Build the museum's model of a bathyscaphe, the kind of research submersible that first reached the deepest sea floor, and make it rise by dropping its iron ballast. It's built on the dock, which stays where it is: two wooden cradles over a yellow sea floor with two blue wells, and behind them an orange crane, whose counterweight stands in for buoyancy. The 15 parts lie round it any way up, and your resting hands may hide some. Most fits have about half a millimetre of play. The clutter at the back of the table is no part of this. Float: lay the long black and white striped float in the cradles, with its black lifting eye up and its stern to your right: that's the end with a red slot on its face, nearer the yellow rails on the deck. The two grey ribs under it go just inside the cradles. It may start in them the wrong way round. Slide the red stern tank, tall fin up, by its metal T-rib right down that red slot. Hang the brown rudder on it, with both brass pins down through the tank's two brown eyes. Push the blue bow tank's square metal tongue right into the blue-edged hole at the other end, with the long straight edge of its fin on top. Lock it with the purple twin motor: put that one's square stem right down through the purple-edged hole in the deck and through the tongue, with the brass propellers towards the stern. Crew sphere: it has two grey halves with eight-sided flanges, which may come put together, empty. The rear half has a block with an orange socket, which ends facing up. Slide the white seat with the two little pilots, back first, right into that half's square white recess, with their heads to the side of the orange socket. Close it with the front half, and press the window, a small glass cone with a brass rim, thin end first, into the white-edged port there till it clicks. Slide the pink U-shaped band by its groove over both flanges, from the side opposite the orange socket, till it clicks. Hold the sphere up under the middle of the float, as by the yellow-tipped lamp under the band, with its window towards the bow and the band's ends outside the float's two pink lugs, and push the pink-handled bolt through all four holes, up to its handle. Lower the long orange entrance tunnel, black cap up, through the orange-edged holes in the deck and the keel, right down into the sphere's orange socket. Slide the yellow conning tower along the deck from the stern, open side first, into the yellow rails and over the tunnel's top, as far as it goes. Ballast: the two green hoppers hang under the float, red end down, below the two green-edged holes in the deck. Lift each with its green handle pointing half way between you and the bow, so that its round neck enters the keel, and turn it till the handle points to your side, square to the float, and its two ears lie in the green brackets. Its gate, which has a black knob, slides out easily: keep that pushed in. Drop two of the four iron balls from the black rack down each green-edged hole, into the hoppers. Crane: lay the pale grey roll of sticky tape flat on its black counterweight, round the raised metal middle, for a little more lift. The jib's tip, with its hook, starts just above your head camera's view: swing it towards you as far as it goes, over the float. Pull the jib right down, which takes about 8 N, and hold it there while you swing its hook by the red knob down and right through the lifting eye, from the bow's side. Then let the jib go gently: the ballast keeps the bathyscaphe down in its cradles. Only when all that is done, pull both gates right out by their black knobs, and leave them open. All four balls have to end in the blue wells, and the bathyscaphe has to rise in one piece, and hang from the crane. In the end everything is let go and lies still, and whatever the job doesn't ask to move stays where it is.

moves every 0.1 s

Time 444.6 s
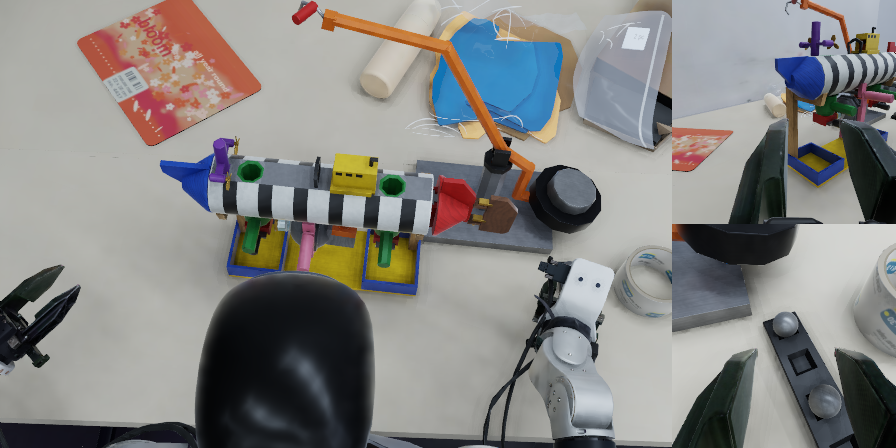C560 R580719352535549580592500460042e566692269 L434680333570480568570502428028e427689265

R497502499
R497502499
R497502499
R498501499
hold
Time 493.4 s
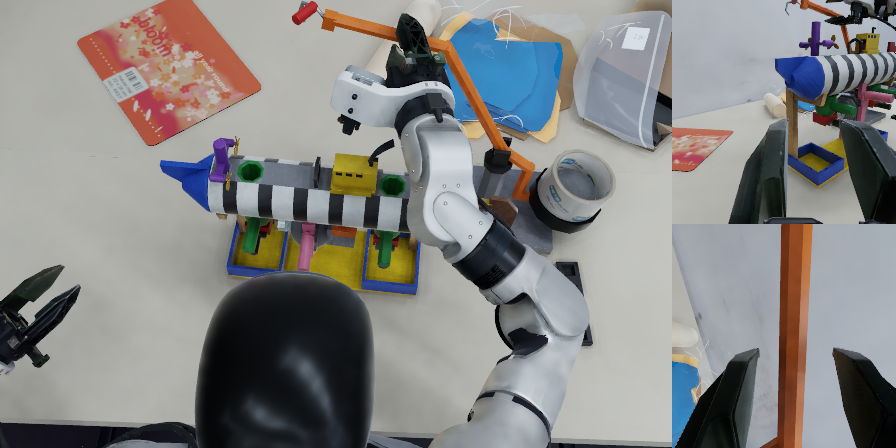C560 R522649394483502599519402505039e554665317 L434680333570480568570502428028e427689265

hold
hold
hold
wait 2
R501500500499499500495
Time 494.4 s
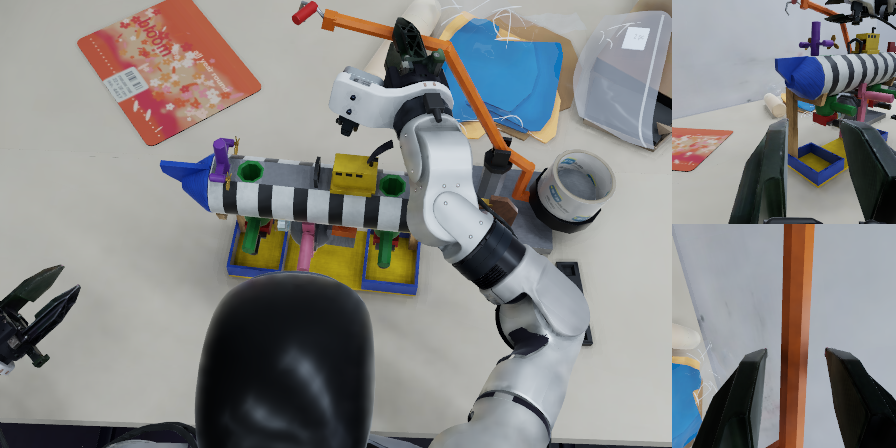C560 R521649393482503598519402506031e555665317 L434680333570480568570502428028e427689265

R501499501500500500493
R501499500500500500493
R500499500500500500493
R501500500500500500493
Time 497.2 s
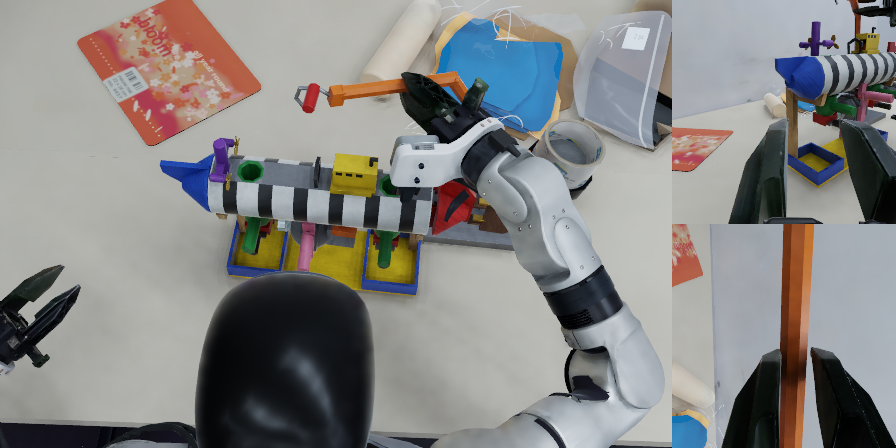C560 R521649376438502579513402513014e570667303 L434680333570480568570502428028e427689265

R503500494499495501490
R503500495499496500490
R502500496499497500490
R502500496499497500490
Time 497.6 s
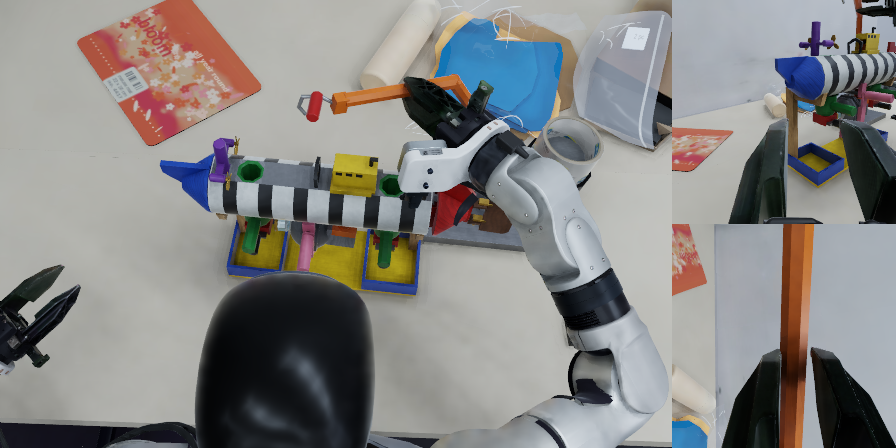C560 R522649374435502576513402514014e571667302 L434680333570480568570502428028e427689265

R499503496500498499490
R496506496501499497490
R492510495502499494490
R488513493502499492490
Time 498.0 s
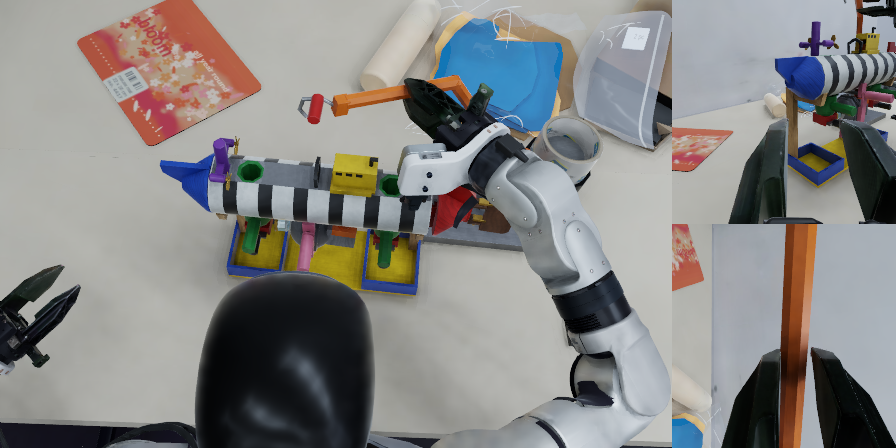C560 R522649374436501577511401511015e571667301 L434680333570480568570502428028e427689265

R485518492502498490490
R482521491501496490490
R481523490501496490490
R481524490500496490490
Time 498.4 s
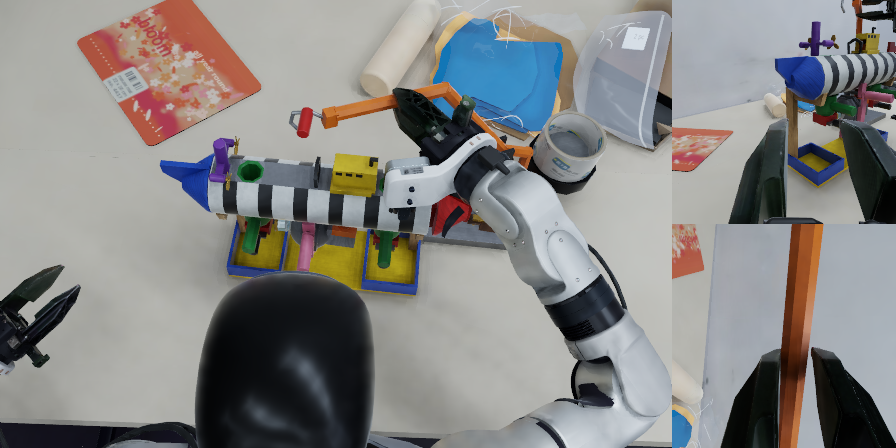C560 R519652373437503578502400505015e571668301 L434680333570480568570502428028e427689265

R482524490500496490490
R482524490499496490490
R483524491499496491490
R485523492498496492490
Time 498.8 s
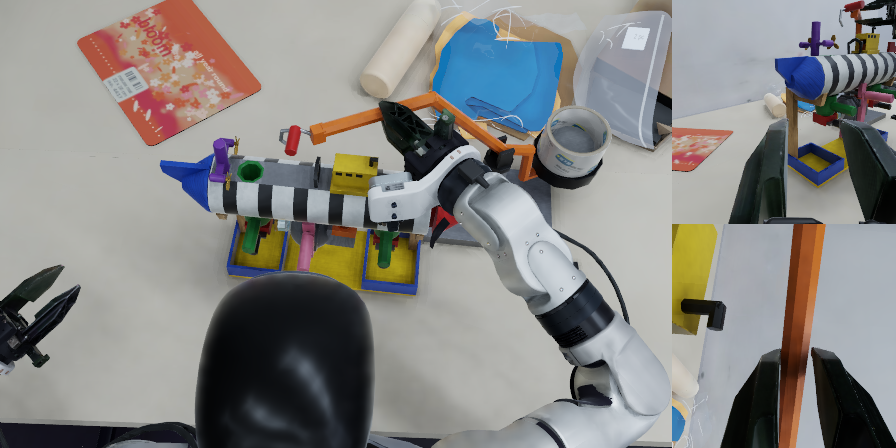C560 R516656372438505579493400501015e571668301 L434680333570480568570502428028e427689265

R487520492497495494490
R488520493497495494490
R488520493497496494490
R488520493497496494490
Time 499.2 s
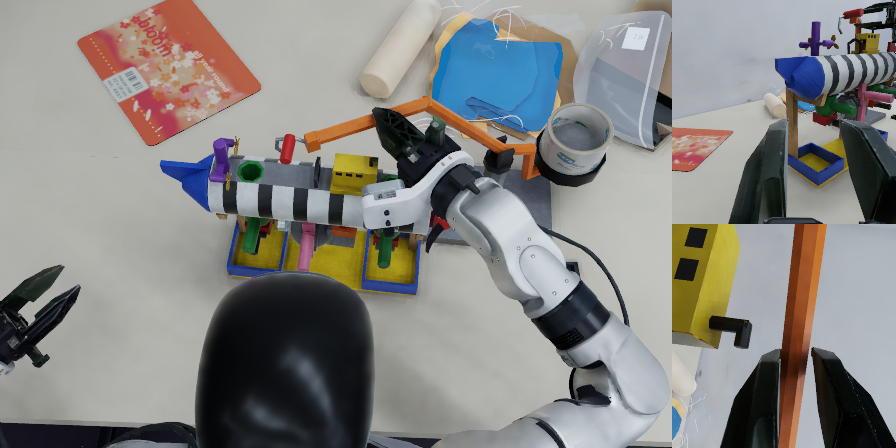C560 R515657371438506579489401499015e571669301 L434680333570480568570502428028e427689265

R488520493496496495490
R488520492496496495490
R489519493496496496490
R491517493496495497490
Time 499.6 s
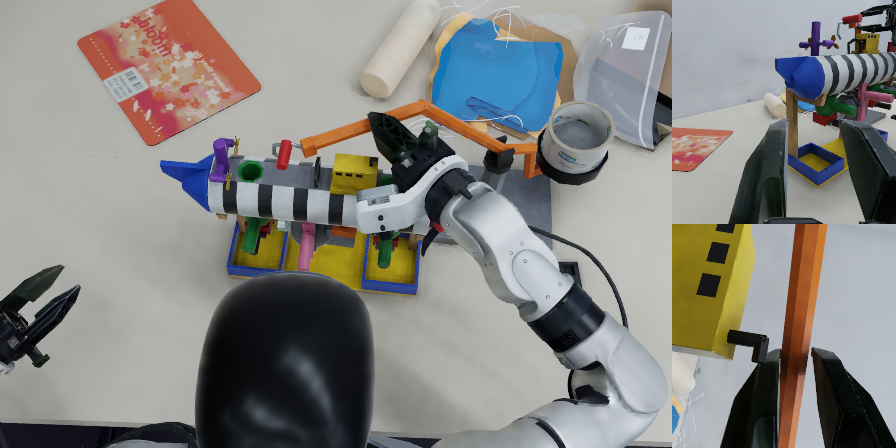C560 R514659371439507579486401498015e571669301 L434680333570480568570502428028e427689265

R491517493495495497490
R491516493495495497490
R491516493495495497490
R491516493495495497490
R491516493495495497490
R491517493495495497490
R492516492495494497490
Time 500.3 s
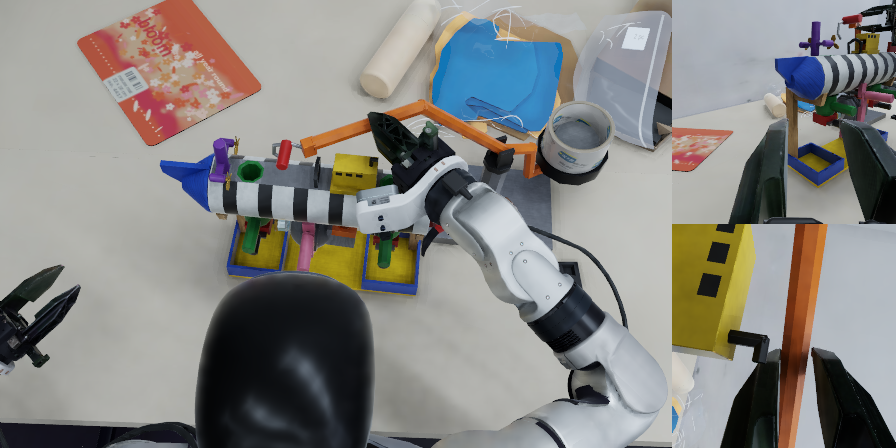C560 R514659371439506579487401498015e571669301 L434680333570480568570502428028e427689265

R493516490495493497490
R493516489494492497490
R494516489494492497490
R493516490494493497490
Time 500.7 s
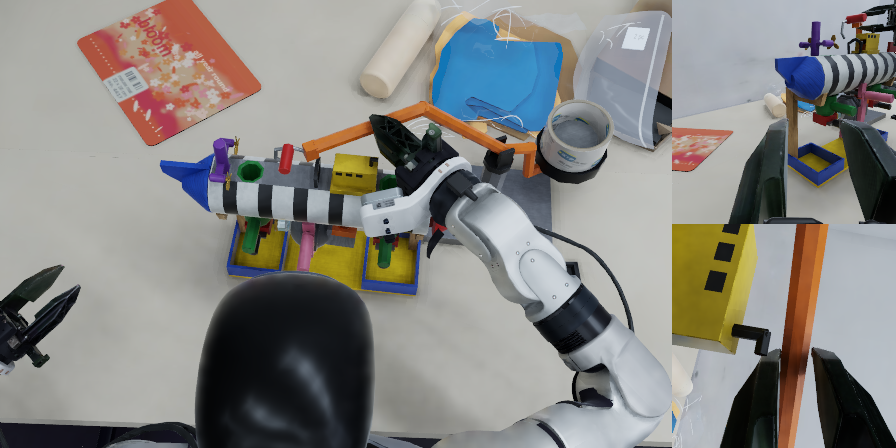C560 R514659370437506577486401497015e571669300 L434680333570480568570502428028e427689265

R492516491495494497490
R492516492495495497490
R492517492494495497490
R492517492494495497490
R492517492494495497490
R492516492495495497490
R492517492495495497490
R492517492494495497490 L513496504507498504500
R492517492494495497490 L526492508513496507500
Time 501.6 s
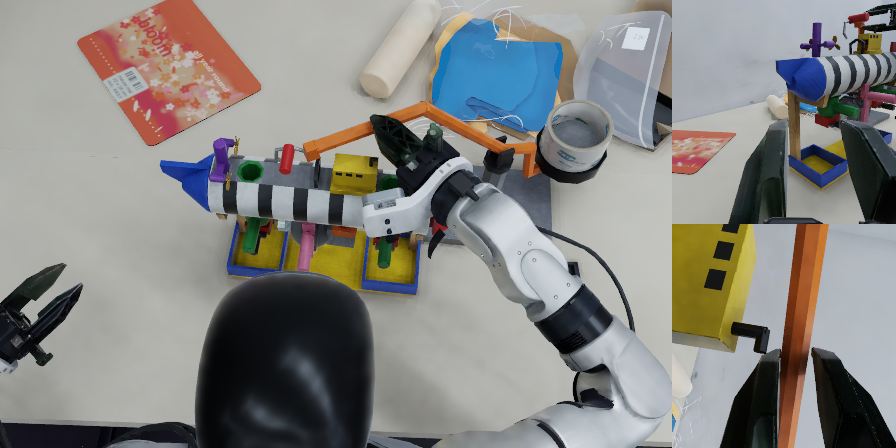C560 R514658370437506577487401497015e572669300 L436679334569478569571507430028e429691265

R492517492494495497490 L537488511518495510500
R492517492494495497490 L540487512519494511500
R492517492494495497490 L540487512519494511500
R492517492494495497490 L541488511519494511500
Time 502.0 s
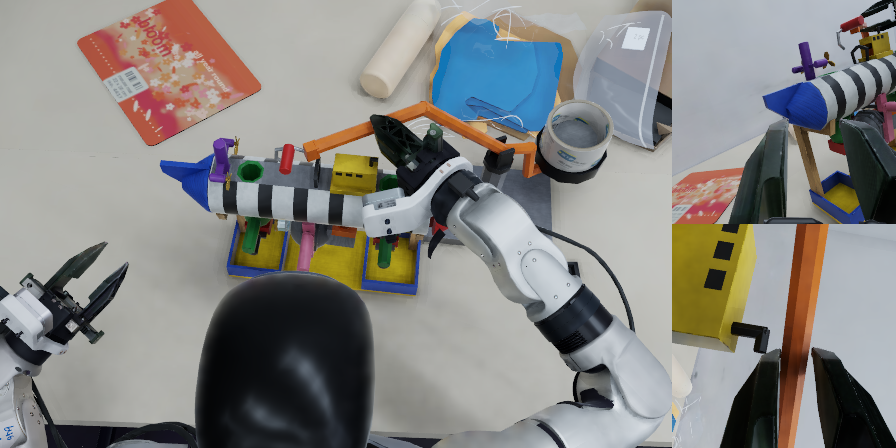C560 R514658370437506577487401497015e572669300 L448675338566470569575530441028e434697266

R492517492494495497490 L541488511519494511500
R492517492494495497490 L541489511519494511500
R492517492494495497490 L542489511519494511500
R492517492494495497490 L542489511519495511500
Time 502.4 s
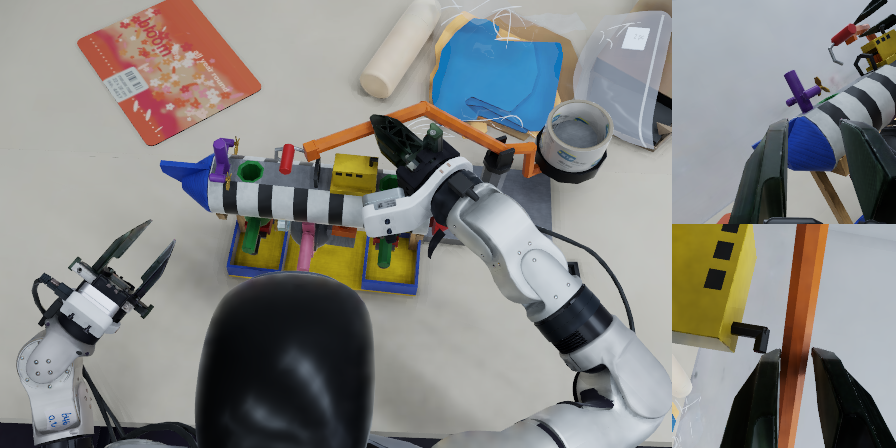C560 R514658370437506577487401497015e572669300 L459671342564463567575548455028e440701270

R492517492494495497490 L543489510519495511500
R492517492494495497490 L543489510518495511500
R492517492494495497490 L530494506512497508500
R492517491494495497490 L528494505511498507500
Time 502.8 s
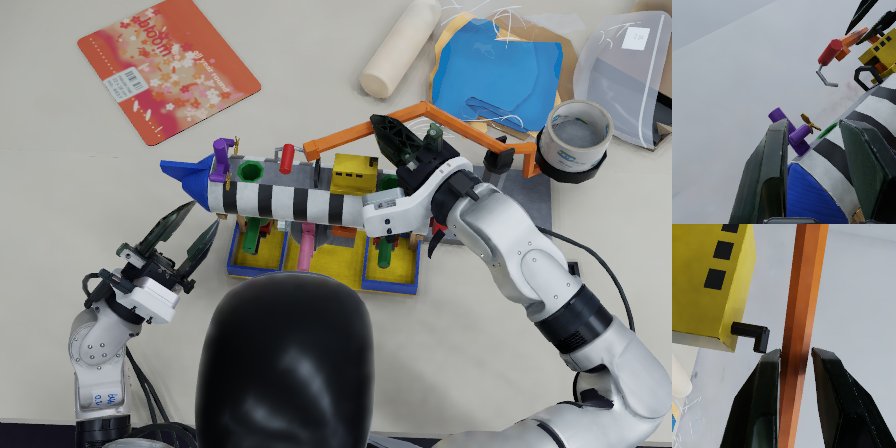C560 R514658370437506577487401497015e572669300 L472667347564457564571566473028e446705277

R492517492494495497490 L527493505511498506500
R492517492494495497490 L529493506511498506500
R492517491494495497490 L521497503507499504500
R492517491494495497490 L518498503506500503500
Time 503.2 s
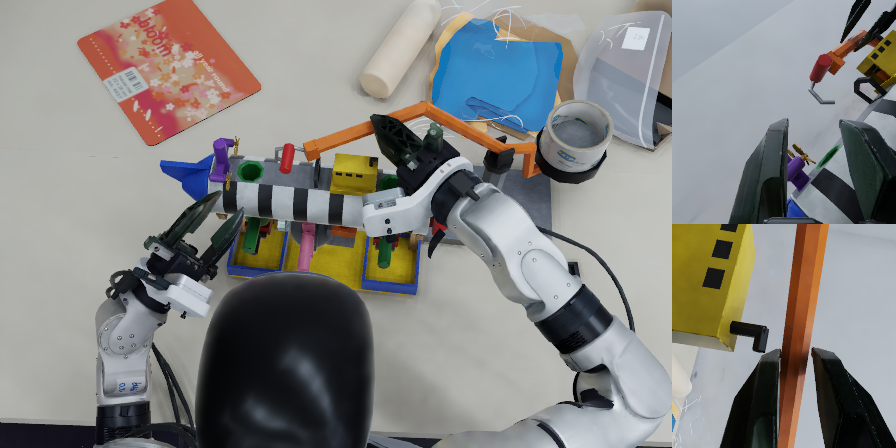C560 R515658370437506577487401497015e572669300 L478665348564454562567572483028e449705281

R492517491494495497490 L517496502506500503500
R491518491494494497490 L518495502506500503500
R491518491494494497490 L517496501505500503500
R491518491494494496490 L516496501505501502500
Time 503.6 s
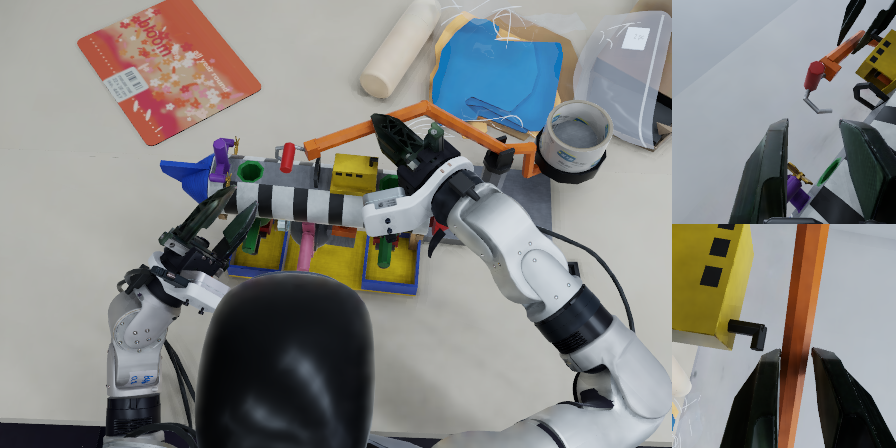C560 R515658370437506577487401497015e572669300 L482665350564453561565575489028e451706283

R491518491494494496490 L515496501505501502500
R491518491494495496490 L514496501505501501500
R491518491494495497490 L514496501505501501500
R491518491494495497490 L512497500503501501500
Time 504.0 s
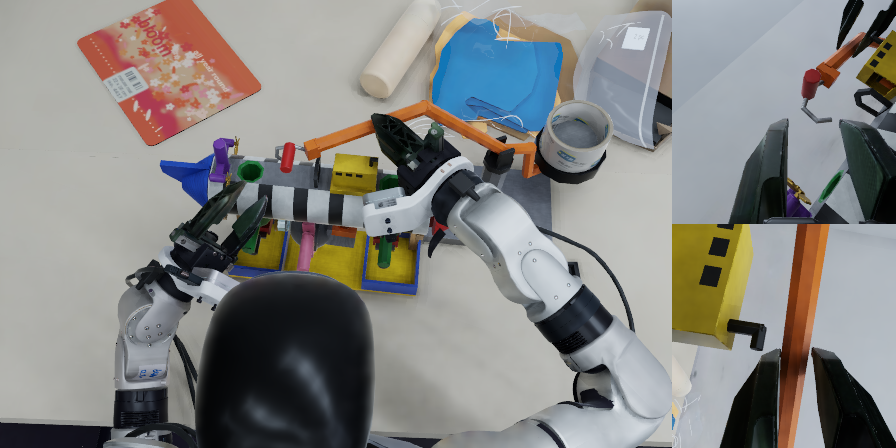C560 R515658370437505577487401497015e572669300 L484664351564451559563577495028e453706285

R491518491494494496490 L510497498
R491518491494494496490 L508497498
R491518491494494496490 L508497497501503499500
R491518491494494496490 L507497497501503499500
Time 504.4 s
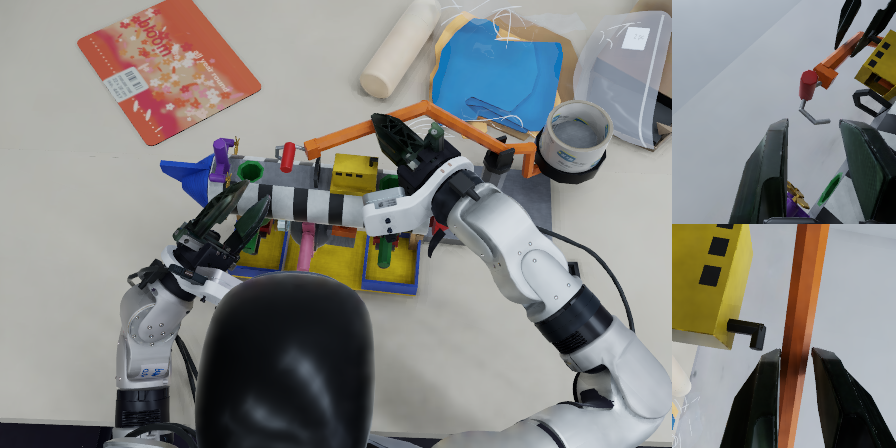C560 R515658370437505577487401496015e572669300 L485664351565452559563578495028e453706285

R491518491494494496490 L507497497501503499500
R491518491494494496490 L505497498
R491518491494494496490 L503498499
R491518491494494496490 L502499499
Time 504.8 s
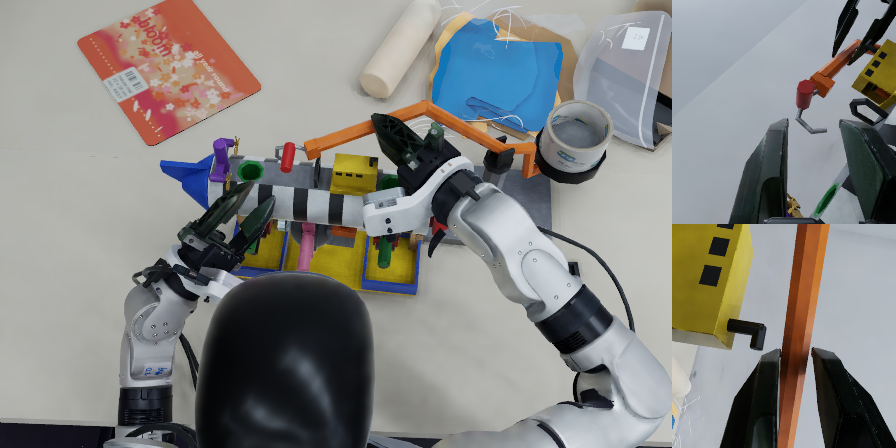C560 R515658370437505577487401496015e572669300 L487663351566451557563578494028e453706286

R491518491494494496490
R491518491494495496490
R491518491494495497490
R491518491494495497490
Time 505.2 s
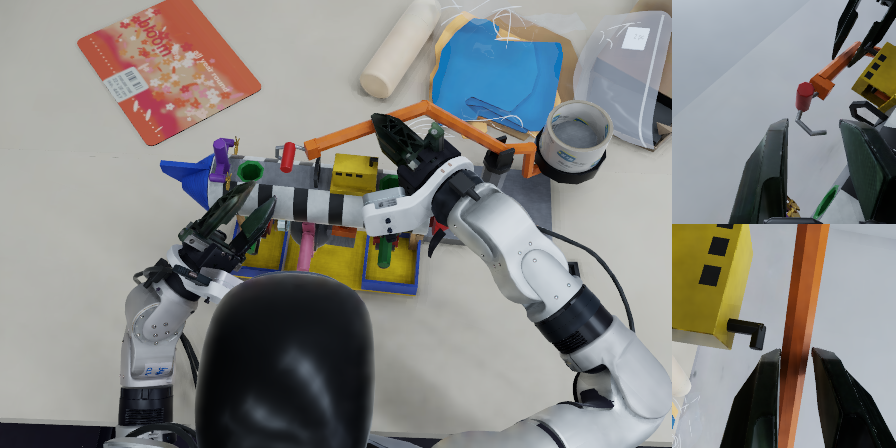C560 R515658370437505577487401496015e572669300 L487663350566451557563577494028e453706286

R491518491494494496490 L504496504
R491518491494494496490 L509492508
R491518491494494496490 L511491512
R491519491494494496490 L512492512
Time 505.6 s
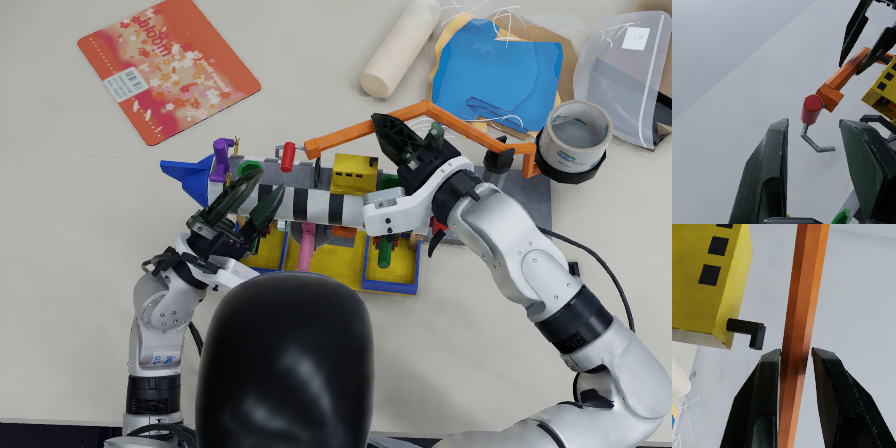C560 R515658370437505577487401496015e572669300 L490660353566450556564577494028e455705289

R491519491494494496490 L512492513499498501494
R491518491494494496490 L512492513499498501494
R491518491494494496490 L508496509499499501488
R491518491494494496490 L504500505499499501491
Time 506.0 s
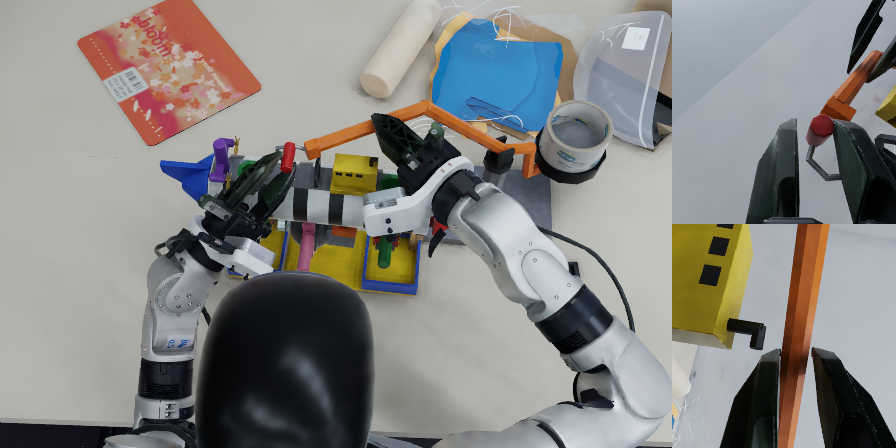C560 R515658370437505577487401496015e572669300 L493657356565450557564577495016e457704293

R491518491494495496490 L501504502
R491518491494495496490 L500506502
R491518491494495496490 L500508501
R491518491494494496490 L500510501
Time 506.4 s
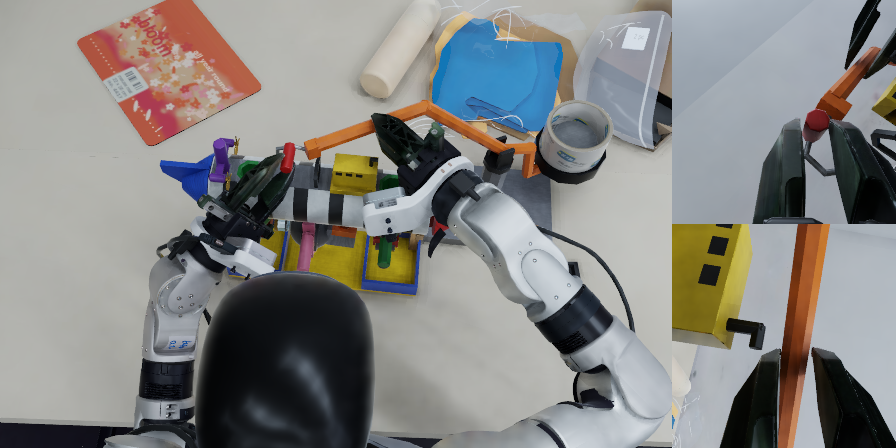C560 R515658370437505577487401496015e572669300 L493658356564449557564576495014e457704293

R491519491494494496490 L502510501
R491519491494494496490 L503510500
R491519491494494496490 L503509500
R491518491494494496490 L504509500
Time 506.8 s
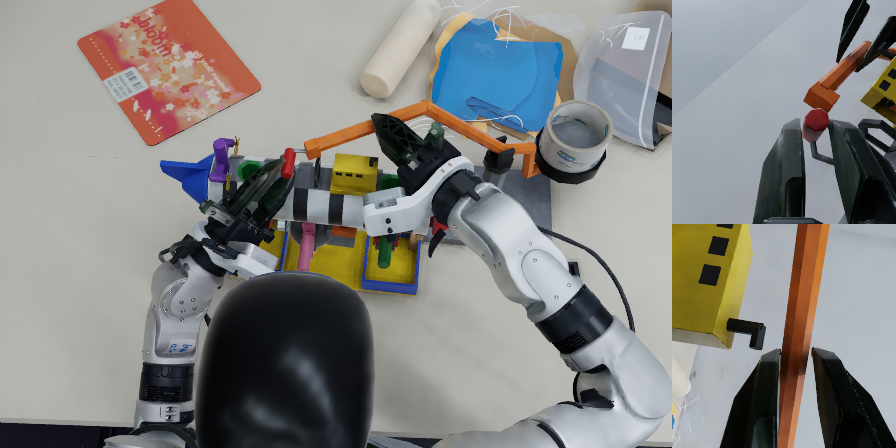C560 R515658370437505577487401496015e572669300 L493660357564450558564577495014e457705292

R491518491494494496490 L505508500
R491519491494495496490 L506509500
R491518491494495496490 L506508500
R491518491494495496490 L506507499
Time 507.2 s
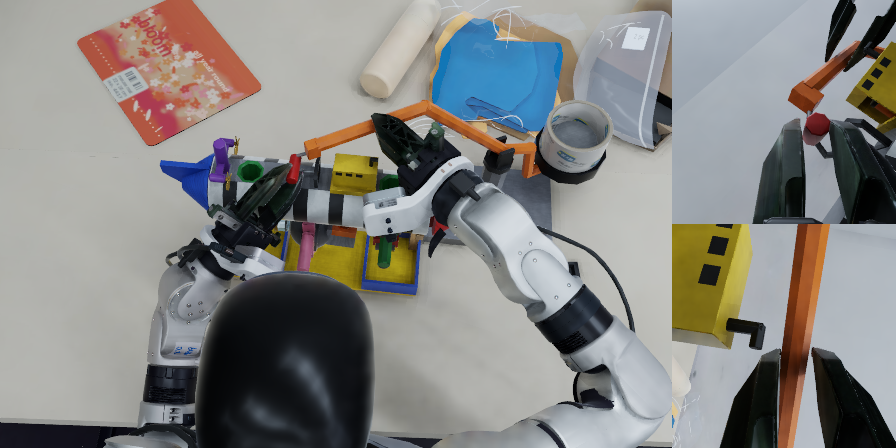C560 R515658370437505577487401496015e572669300 L495663356565450558564577495014e458705291

R491519491494494497490 L505506499
R491519491494494496490 L505505500
R491519491494494496490 L504504500
R491519491494494496490 L504503500
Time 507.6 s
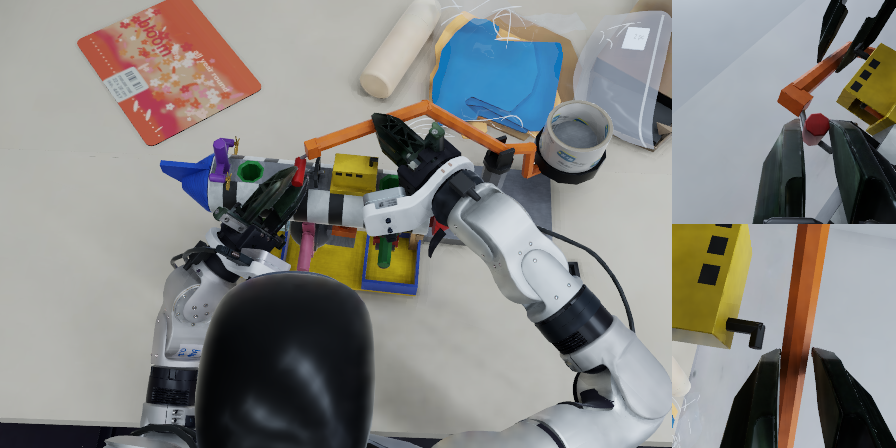C560 R515658370437505577487401496015e572669300 L496664356565450558564577495014e458705291

R491519491494494496490 L504503500
R491519491494494496490 L503503500
R491519491494494496490 L502503500
R491519491494495496490 L501502500
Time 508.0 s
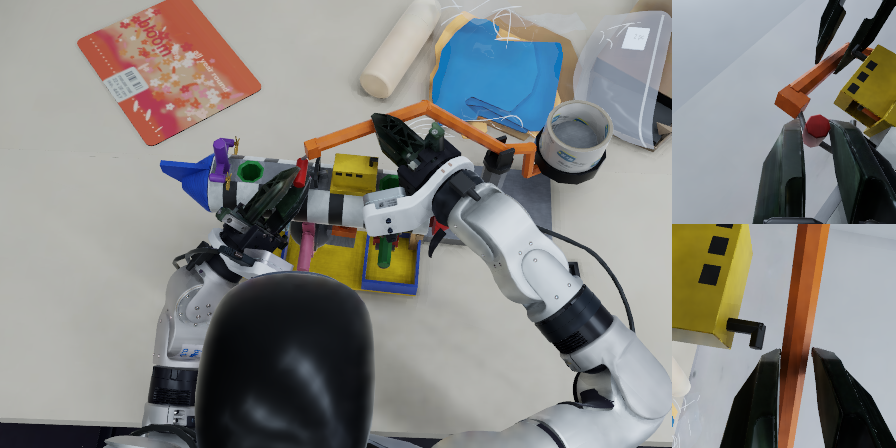C560 R515658370437505577487401496015e572669300 L497664356565450558564577495014e459705291

R491519491494495496490 L501502500
R491518491494495496490 L501502500
R491519491493494496490
R491519491493494496490
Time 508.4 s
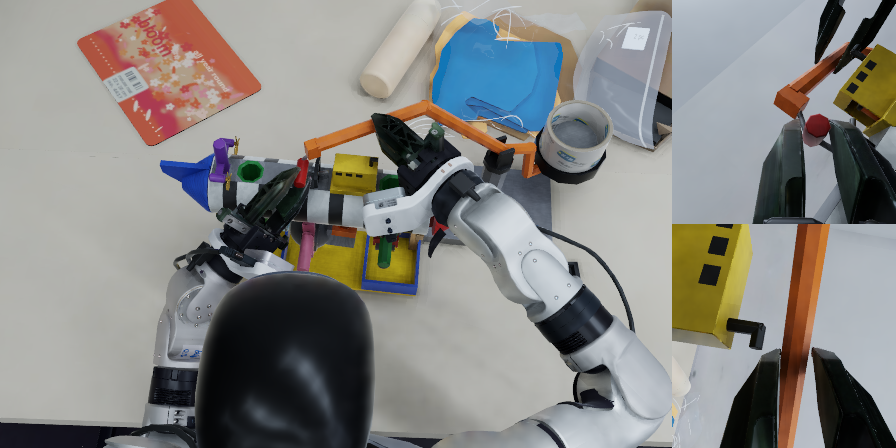C560 R515658370437505577487401496015e572669300 L497664356564450558564577496014e459705291

R491519491494494496490
R491518491494494497490
R491518491494495497490 L500501500500501501506
R491518491494495496490 L499500500500501501506
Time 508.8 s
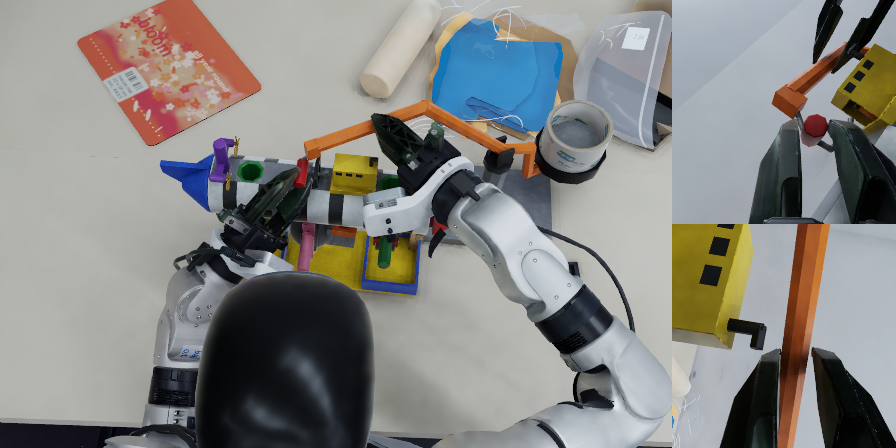C560 R515658370437505577487401496015e572669300 L497664356565451558563577495016e459705291

R491518491494495496490
R491518491494494496490 L498498500
R491518491494494496490 L498498500
R491518491494494496490 L498498500
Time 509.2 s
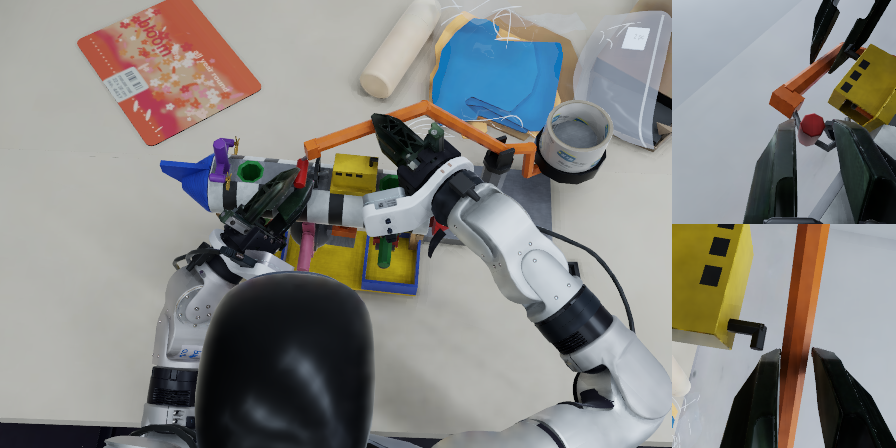C560 R515658370437505577487401496015e572669300 L497665356566451557562578494019e458705291

R491518491494494497490 L498498500
R491518491494495497490 L499498500
R491518491494495497490 L499498500
R491518491494495496490
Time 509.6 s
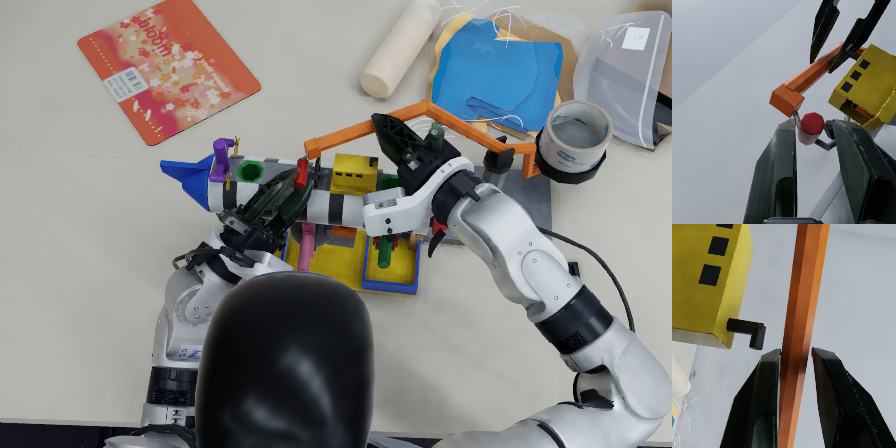C560 R515658370437505578487401496015e572669300 L497665356566451557563578494019e458705291

R491519491494494496490
R491519491494494496490
R491519491494494496490
R491519491494494496490
R491517493493495497490 L493505495
R492515494493495499490 L486510489
R493514495492496499490 L483513485
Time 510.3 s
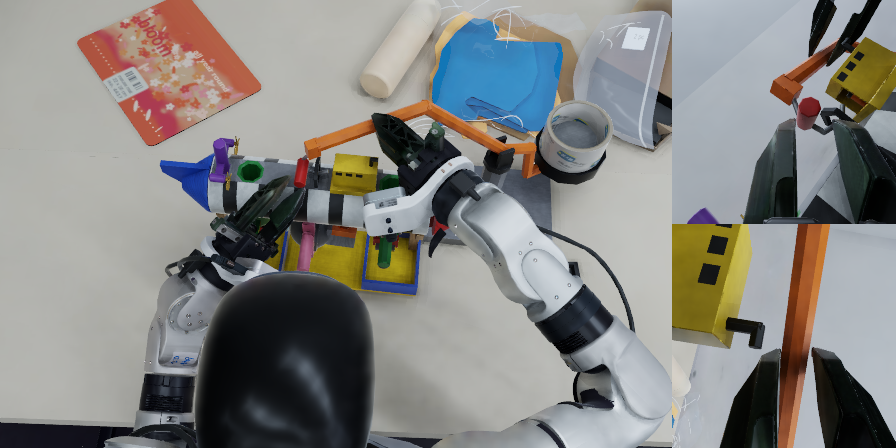C560 R515658370437505577487401496015e572669300 L494667354566452558562578494019e456706289

R493512496492496500490 L485509485
R493513496492496500490 L488506488
R493512496493496500490 L493503493
R493511497493496501490 L497501496
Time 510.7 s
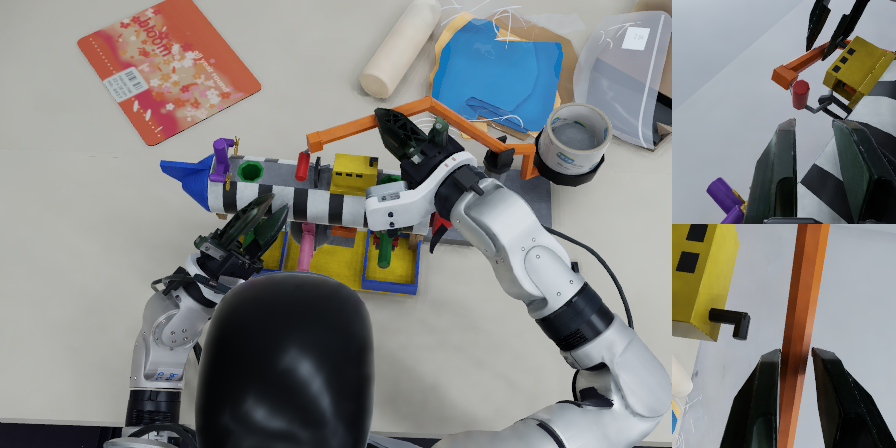C560 R515657371437505578489401498016e571668300 L490669351566451557563578495019e454706285

R494511497492496501490 L499501498
R495509498493497502490
R496507498493497502490
R497506499494498503490
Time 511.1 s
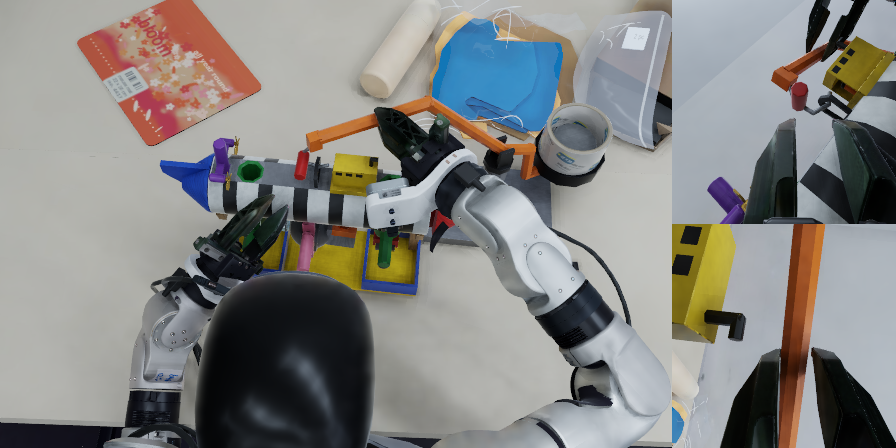C560 R515657371437507577491400501015e571668301 L490669351566451557563578495019e454706285

R498504499494498503514
R499503500495498504500
R501501500495498504500
R504497502497499505493
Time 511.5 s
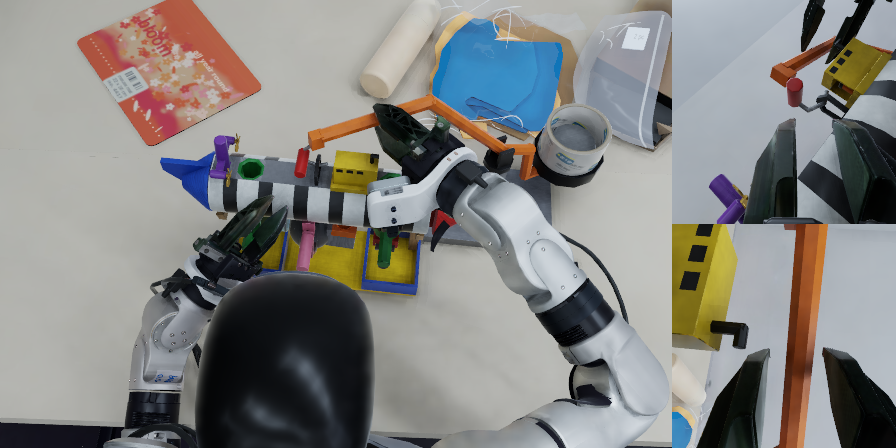C560 R515657371435508576494400505026e571669301 L490669351566451557563578495019e454706284

R502499501497499503500
R501500501498500502504
R500502500498500501507
R500502500
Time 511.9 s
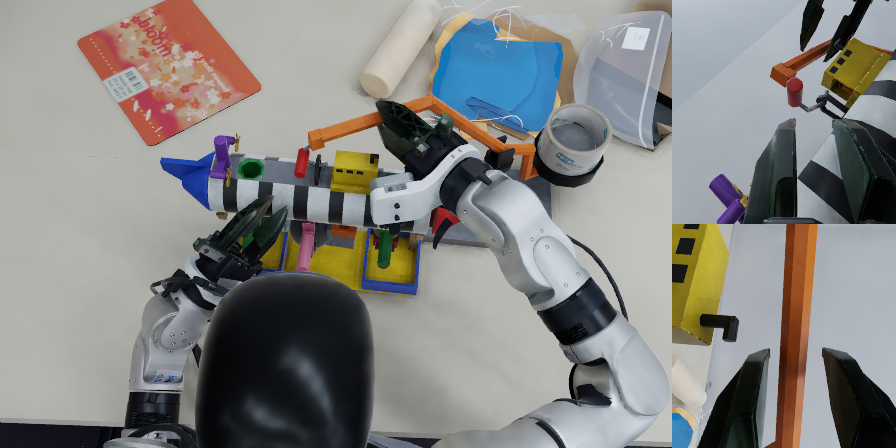C560 R515656371435507575495400506027e571668301 L490669351566451557563578495019e454706284

R500502500
R500502500
hold
R500501500499500501508
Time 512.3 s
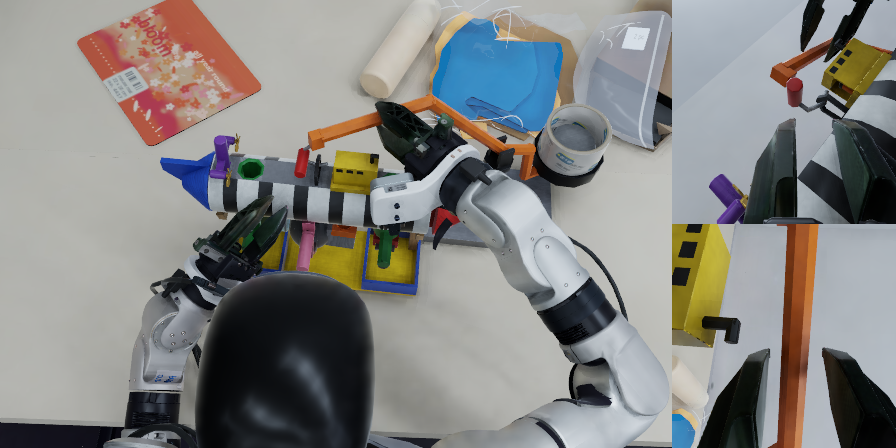C560 R515656371434508575496400507029e571668301 L490669351566451557563578495019e454706284

R500501500499500501508
R500501500499500501505
hold
hold
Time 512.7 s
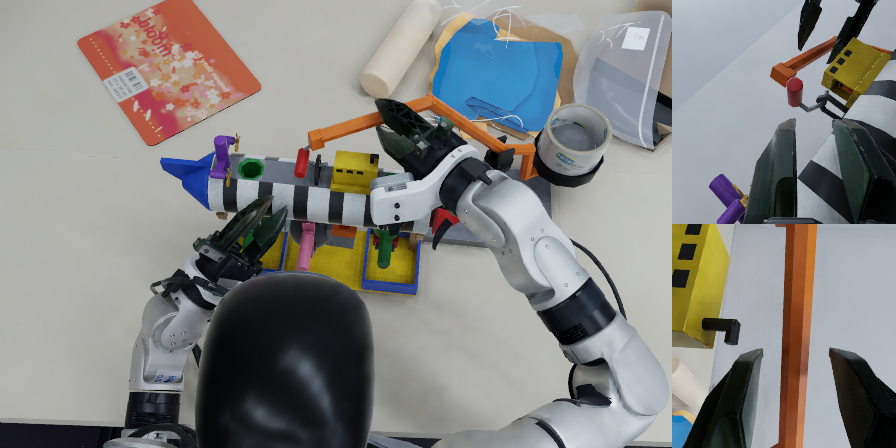C560 R515656371434508575496400507035e571669301 L490669351566451557563578495019e453706284

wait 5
Le486496500
Le472491500
Le464486502
Le465483504
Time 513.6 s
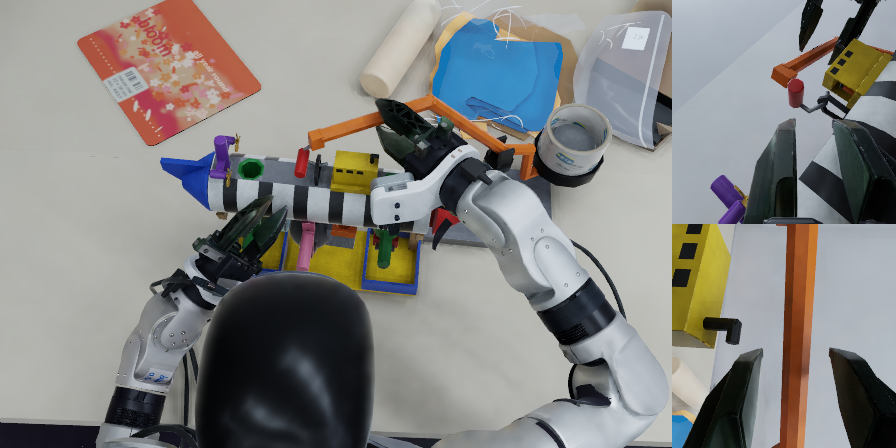C560 R515657371434508575497400507035e571669301 L490669350566451557563578495019e445703285

Le463478506
Le462473509
L498501501e464469511
L497502502e467466513
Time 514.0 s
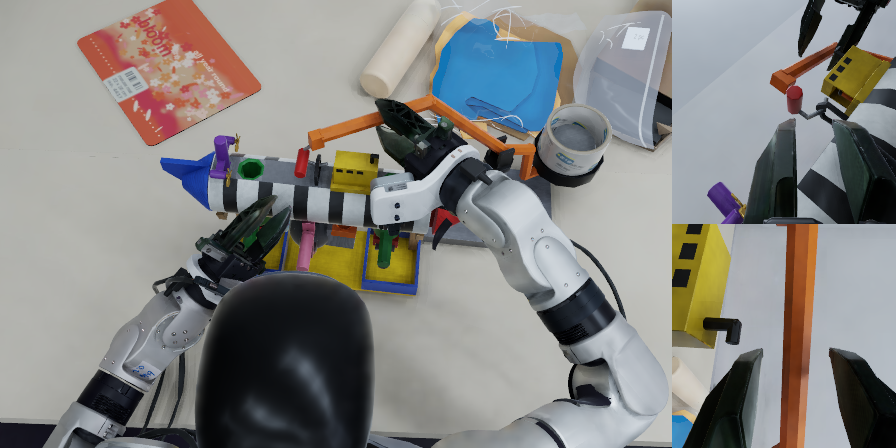C560 R515657371434508575497400507035e571669301 L491668350566450556563577494019e435696288

L496503502e474470511
L495504502
L495503502
L495500502
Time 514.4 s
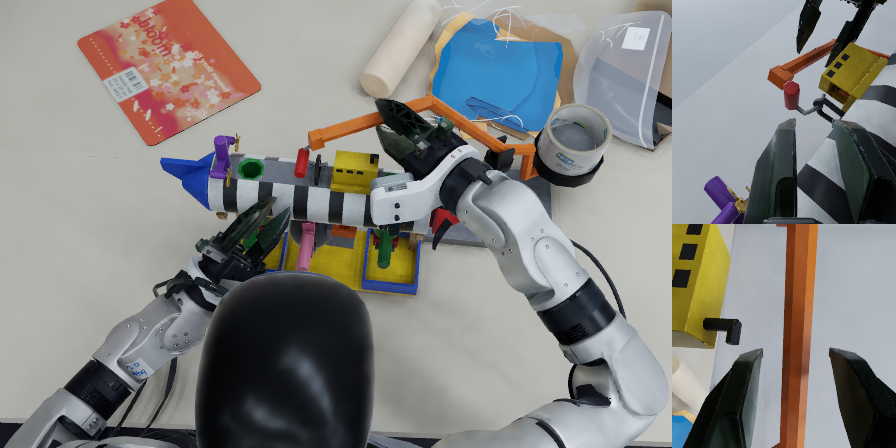C560 R515657371434508575497400507035e571669301 L491669350566450557564577493019e431692289

L497500502
L498499501
hold
hold
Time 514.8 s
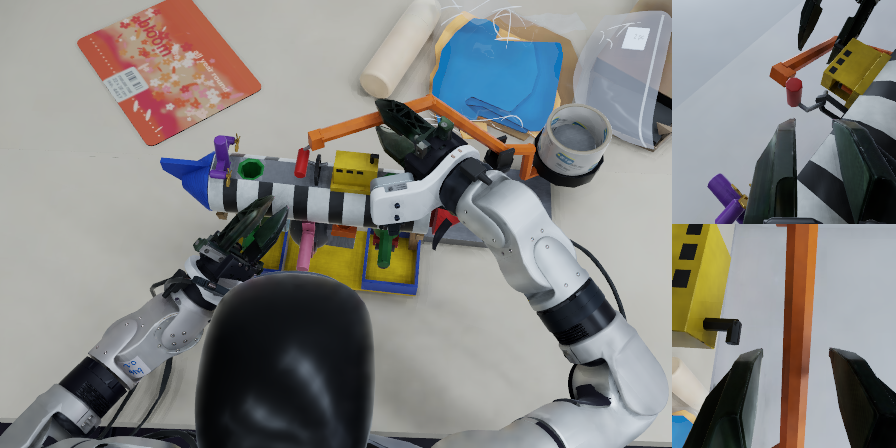C560 R515657371434508575497400507035e571669301 L490669351565451557563577494019e430690290

hold
hold
hold
R510499489 L497506493495498496500
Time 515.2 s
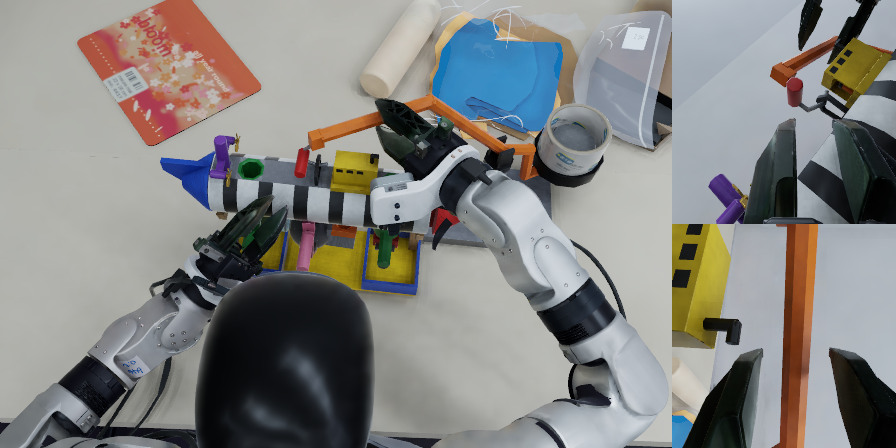C560 R516657370435508575497400508035e572669300 L490670350565451558564577494019e429690289

R520498478 L495512486491496492500
R518494477 L495511486491496492500
R512488472504498501500 L496508487492496492500
R513488468505499502500 L495510487490495491500
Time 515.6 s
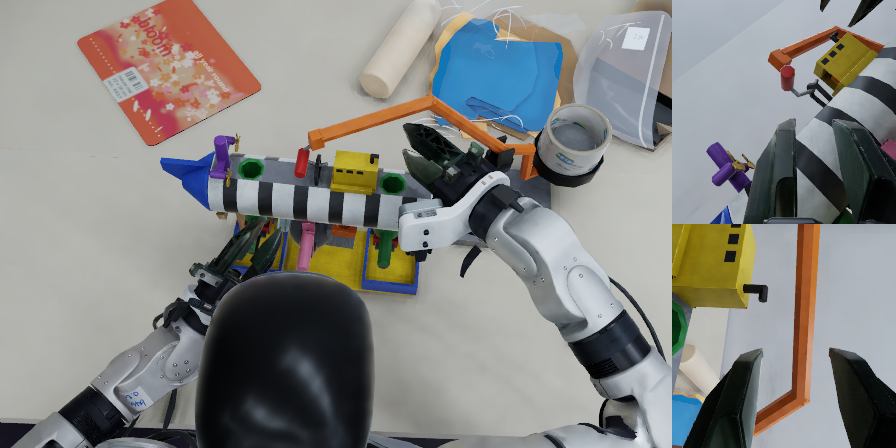C560 R523658362436510576497401510035e576667290 L488674346557453567571570489019e429692283

R513490468505499501500 L495512488490496491500
R507498472508499502500 L496511489490496491500
R505511476508500502500 L497512490489496491500
R505521479508500501500 L497513490489496492500
